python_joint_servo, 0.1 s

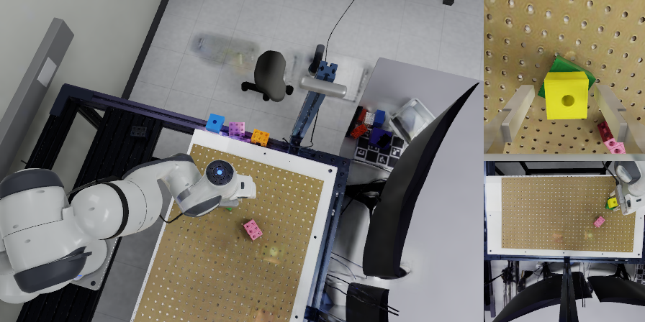R joints 12 20 22 -134 -16 151 -11, 417 303 54, 0 -1 -100, 97 24 0, 79. Camera 530 105 1236, -8 28 -96, 96 26 0
arm.servo_j([0.215, 0.349, 0.387, -2.337, -0.283, 2.638, -0.192])
arm.gripper.move(0.079)

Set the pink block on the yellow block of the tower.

arm.servo_j([0.211, 0.349, 0.392, -2.332, -0.274, 2.629, -0.200])
arm.gripper.move(0.080)
